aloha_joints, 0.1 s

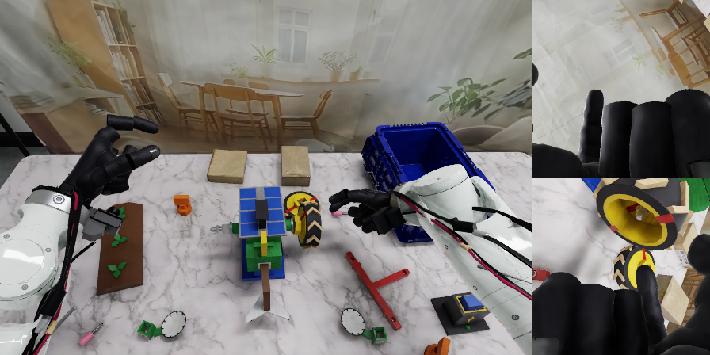R joints -66 -56 66 -84 13 50 29, 525 -162 151, 22 97 -11, -34 18 92, 41, tips -23 -130 200, -11 -177 196, -30 -137 94, -13 -136 82, 2 -128 80. L joints 98 -70 -94 -121 8 14 -10, 478 165 365, 28 -96 9, 95 26 -17, 55, tips -49 132 191, -36 193 188, -29 139 86, -18 136 76, 1 130 70. Camera 86 -10 715, 68 0 -73, -1 -100 0
[1.715, -1.229, -1.643, -2.118, 0.141, 0.243, -0.183, 0.58, -0.049, 0.132, 0.191, -0.036, 0.193, 0.188, -0.029, 0.139, 0.086, -0.018, 0.136, 0.076, 0.001, 0.130, 0.070, -1.160, -0.971, 1.153, -1.466, 0.234, 0.869, 0.506, 0.45, -0.023, -0.130, 0.200, -0.011, -0.177, 0.196, -0.030, -0.137, 0.094, -0.013, -0.136, 0.082, 0.002, -0.128, 0.080]

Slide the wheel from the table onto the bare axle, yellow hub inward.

[1.715, -1.229, -1.643, -2.118, 0.141, 0.243, -0.183, 0.60, -0.048, 0.132, 0.191, -0.036, 0.192, 0.188, -0.029, 0.139, 0.086, -0.018, 0.136, 0.076, 0.001, 0.130, 0.070, -1.020, -0.974, 1.017, -1.416, 0.132, 0.879, 0.529, 0.60, -0.028, -0.125, 0.202, -0.014, -0.183, 0.198, -0.030, -0.137, 0.094, -0.013, -0.136, 0.082, 0.002, -0.128, 0.080]
